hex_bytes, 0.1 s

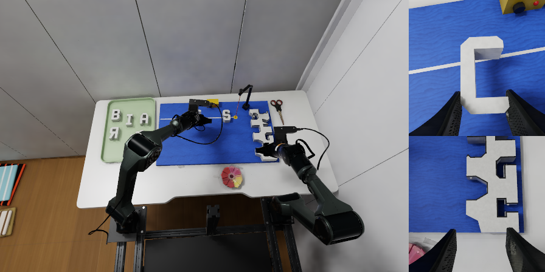R 282 890 422, -7 86 50, 100 4 6, 46. L -41 961 613, 8 83 55, 99 -2 -12, 38. Camera 1057, 0 88 47, 100 0 0

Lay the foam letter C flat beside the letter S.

7F58107EE7EE7EA7EF8A681C85F82180C81A7FAD4E
